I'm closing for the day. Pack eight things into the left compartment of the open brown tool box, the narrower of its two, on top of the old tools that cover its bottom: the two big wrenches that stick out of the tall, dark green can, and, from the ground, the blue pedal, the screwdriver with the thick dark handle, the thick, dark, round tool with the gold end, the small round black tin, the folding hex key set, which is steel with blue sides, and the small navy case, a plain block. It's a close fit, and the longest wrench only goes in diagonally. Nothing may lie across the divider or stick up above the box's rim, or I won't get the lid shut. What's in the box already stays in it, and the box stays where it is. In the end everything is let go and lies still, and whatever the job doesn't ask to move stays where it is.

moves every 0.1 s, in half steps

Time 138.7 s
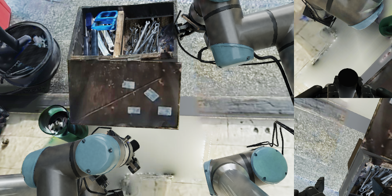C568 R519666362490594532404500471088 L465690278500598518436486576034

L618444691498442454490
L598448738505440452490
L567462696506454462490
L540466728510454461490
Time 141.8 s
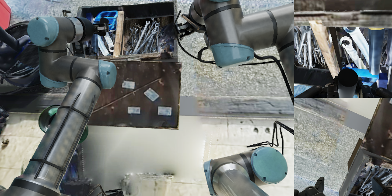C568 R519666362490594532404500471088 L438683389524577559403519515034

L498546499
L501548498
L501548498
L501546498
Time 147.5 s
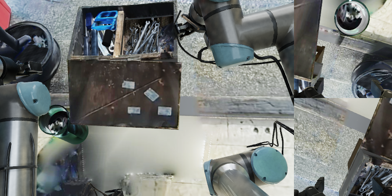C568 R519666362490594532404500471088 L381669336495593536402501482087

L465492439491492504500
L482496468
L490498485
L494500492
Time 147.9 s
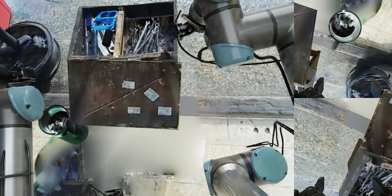C568 R519666362490594532404500471088 L378669331493594533402500479087

L497500497
hold
hold
hold
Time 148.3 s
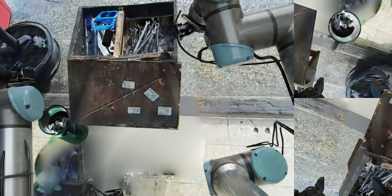C568 R519666362490594532404500471088 L378669330493594533402500479087

hold
hold
hold
hold
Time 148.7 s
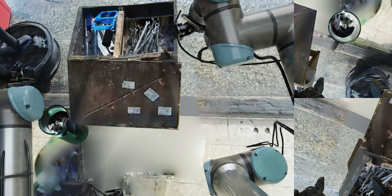C568 R519666362490594532404500471088 L378668330493594533402500479087

hold
hold
hold
hold
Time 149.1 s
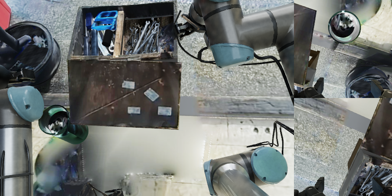C568 R519666362490594532404500471088 L378669330492594533402500479087

done
